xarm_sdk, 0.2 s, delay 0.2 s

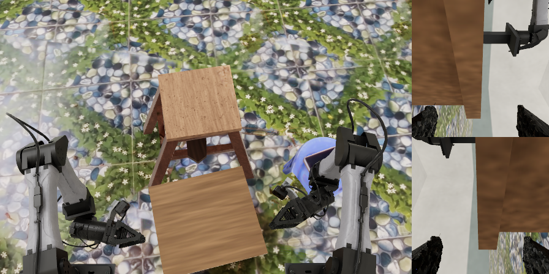R 157 -222 289, -46 89 1, -2 1 -100, 66. L 118 179 289, -15 -99 0, 0 0 100, 66. Camera -4 -7 1288, 41 -1 -91, 0 -100 1
right.set_servo_cartesian([157.4, -222.0, 289.0, -89.3, 0.6, 27.1])
right.set_gripper_position(597)
left.set_servo_cartesian([117.9, 179.1, 288.9, 89.8, 0.2, -8.8])
left.set_gripper_position(599)

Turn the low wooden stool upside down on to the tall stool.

right.set_servo_cartesian([149.8, -192.8, 280.9, -90.0, 0.0, 27.4])
right.set_gripper_position(509)
left.set_servo_cartesian([124.2, 149.8, 281.4, 90.2, -0.1, -8.9])
left.set_gripper_position(506)
